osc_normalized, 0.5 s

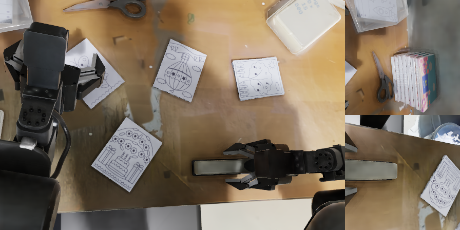R 157 -122 29, 0 50 -87, 100 0 0, 52. L 363 225 132, 81 -12 -57, -15 -99 0, 107. Camera 147 200 706, 17 -27 -95, -4 -96 27

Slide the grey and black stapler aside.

[0.000, -0.010, -0.001, 0.001, 0.001, -0.003, 0.55, 0.000, 0.000, 0.000, 0.000, 0.000, 0.000, -1.00]
